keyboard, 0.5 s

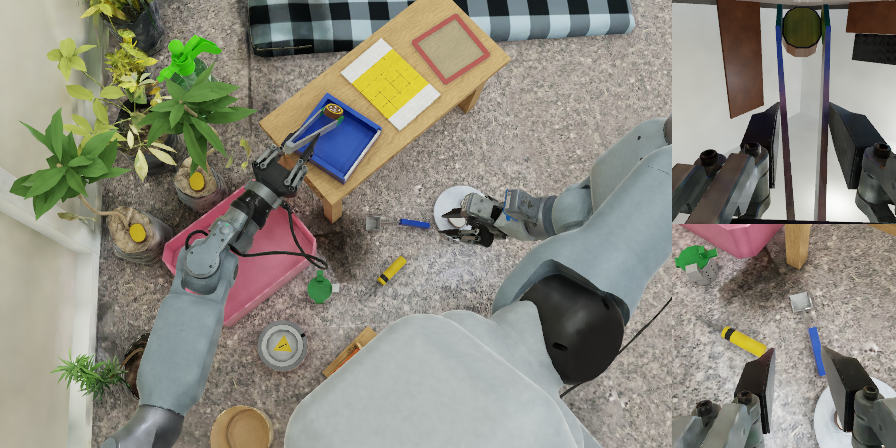R 211 1246 322, -62 77 15, 25 1 97, 32. L -48 1097 449, 58 1 82, -82 1 58, 29. Camera 1436, 0 97 25, 100 0 0

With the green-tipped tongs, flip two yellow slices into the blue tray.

L> f16 w1 x10
